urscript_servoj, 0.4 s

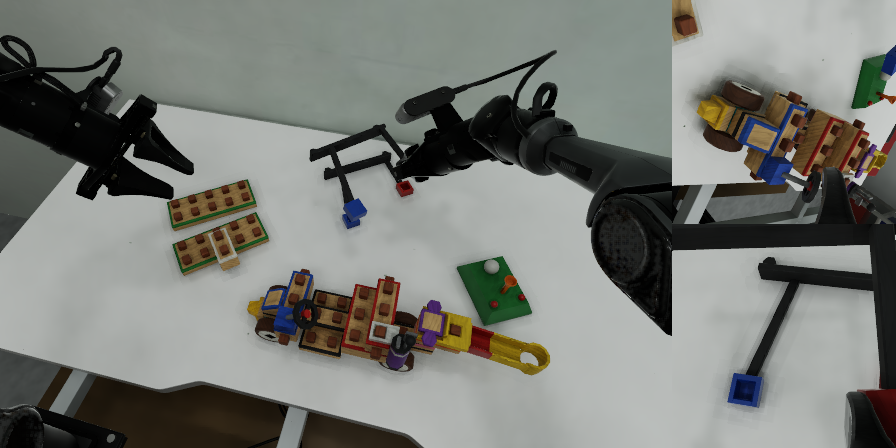R joints 21 134 -99 40 29 -54, 508 -44 141, 41 48 -77, 69 -72 -7, 26. L joints 20 92 -58 -47 68 8, 312 243 258, 20 -66 -73, 43 -61 67, 38. Camera 21 -22 643, 56 12 -82, 21 -98 0
servoj([0.3639, 2.3449, -1.7257, 0.6990, 0.5109, -0.9478]) # right
rq_move(190) # right
servoj([0.3453, 1.6029, -1.0118, -0.8203, 1.1942, 0.1468]) # left
rq_move(159) # left

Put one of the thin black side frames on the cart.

servoj([0.3233, 2.1307, -1.4499, 1.0284, 0.6295, -1.3813]) # right
rq_move(255) # right
servoj([0.2071, 1.5397, -0.9522, -1.0183, 1.1843, 0.2641]) # left
rq_move(157) # left
